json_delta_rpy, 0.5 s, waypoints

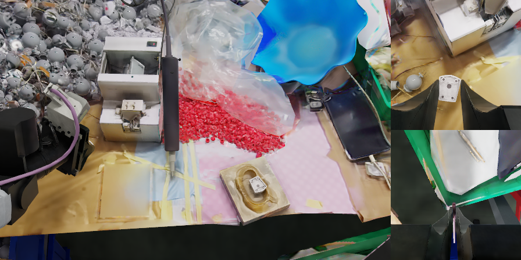R 174 -417 24, 7 -34 -94, -100 -5 -6, 3. L 303 202 65, 81 -28 -52, -34 -94 -3, 26. Camera -64 -85 813, 50 8 -86, 16 -99 0

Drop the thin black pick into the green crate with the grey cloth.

{"right": {"position": {"x": -28.5, "y": -8.2, "z": -19.5}, "rotation": {"roll": -2.3, "pitch": 2.2, "yaw": 9.3}, "grip": 0.00}, "left": {"position": {"x": -21.9, "y": -54.4, "z": 6.5}, "rotation": {"roll": -0.8, "pitch": -2.9, "yaw": -6.4}, "grip": 0.25}}
